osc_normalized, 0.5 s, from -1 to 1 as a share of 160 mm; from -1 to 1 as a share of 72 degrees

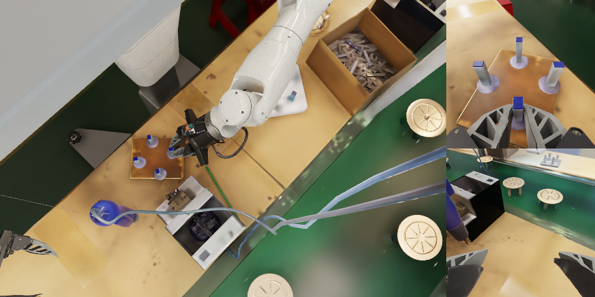R 255 -498 217, 68 43 -60, 52 -85 -2, 79. L 208 -131 38, -37 -65 -67, -87 49 0, 10. Camera 457 -199 968, -17 17 -97, 72 70 0

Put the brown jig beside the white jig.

[0.000, 0.000, 0.000, 0.000, 0.000, 0.000, -1.00, -0.002, 0.043, 0.134, 0.002, 0.002, 0.000, 1.00]
